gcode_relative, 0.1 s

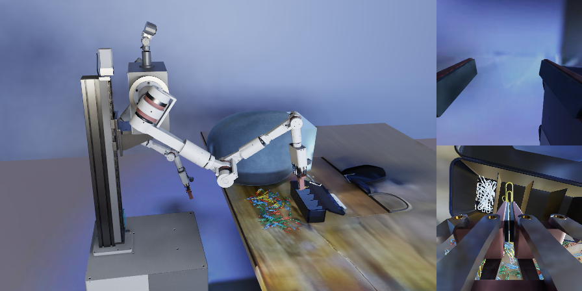R 675 -373 76, 17 1 -99, 13 -99 1, 1. L 284 432 -336, 30 0 -95, 1 -100 0, 78. Base. Camera 27 -1959 873, 17 92 -34, 98 -18 0

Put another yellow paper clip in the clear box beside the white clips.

T1 G91 G1 X1.6 Y0.3 Z-5.9 A0.1 B0.0 C-0.1 S0.0
